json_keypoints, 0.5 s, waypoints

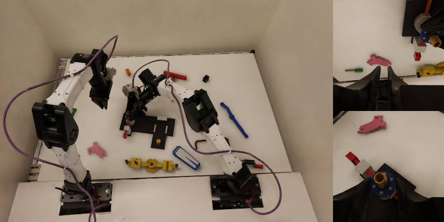R 325 141 76, -50 82 -27, 86 51 -7, 40. L 333 235 156, 6 -2 -100, -18 -98 1, 12. Camera -169 -24 945, 51 -1 -86, -4 -100 -1
{"right": {"points": [385.0, 43.2, 108.8, 299.0, 126.4, 77.8, 350.2, 156.6, 73.9]}, "left": {"points": [324.9, 237.5, 275.8, 329.7, 219.0, 156.2, 335.3, 250.7, 155.9]}}

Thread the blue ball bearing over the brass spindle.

{"right": {"points": [384.2, 42.1, 152.0, 304.2, 130.1, 123.9, 343.4, 153.8, 123.8]}, "left": {"points": [324.9, 237.3, 275.8, 329.7, 219.0, 156.2, 335.3, 250.5, 155.9]}}
